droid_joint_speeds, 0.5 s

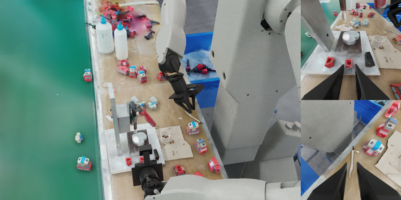R joints -36 -56 89 122 4 -14 54, 194 -57 42, -38 45 -81, 76 65 0, 24. L joints 3 48 -34 -93 17 -5 58, 424 160 29, 1 -87 -49, -100 -1 0, 29. Camera 523 835 1027, -13 -70 -71, -98 18 0

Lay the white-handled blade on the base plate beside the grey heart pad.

[0.05, 0.05, 0.02, -0.13, 0.05, 0.10, -0.05, 0.73, -0.04, 0.14, 0.09, -0.15, 0.11, 0.07, 0.03, 0.68]
